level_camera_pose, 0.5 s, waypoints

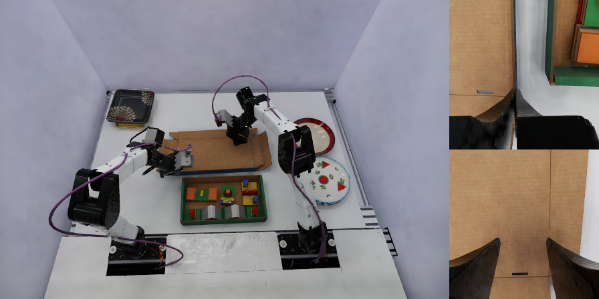R 49 903 597, -55 84 -4, -3 3 100, 54. L -183 911 438, 60 80 11, 6 9 -99, 2. Camera 953, 0 86 51, 100 -1 0
R512726399445584496497503600054 L454728359560580511506509401002

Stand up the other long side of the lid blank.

R510719402441580502496494600054 L455728352561579503505500400000
